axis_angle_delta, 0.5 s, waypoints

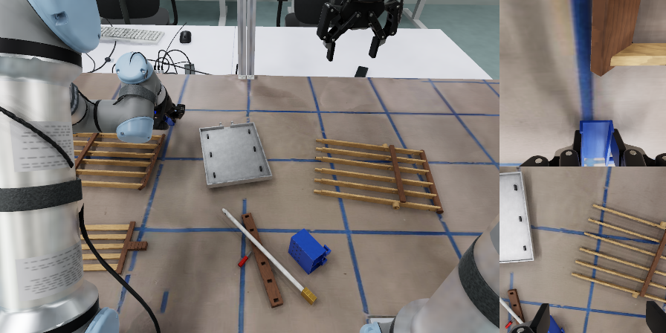R 513 -219 332, -5 -2 -100, 15 -99 1, 88. L 713 242 20, 52 -2 -86, 4 100 0, 29. Camera -88 -10 630, 70 -1 -72, 0 -100 1

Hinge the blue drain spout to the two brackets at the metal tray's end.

left position: 0.0 0.0 2.5; rotation: -0.10 0.29 -0.95 0.8; gripper: 0.0
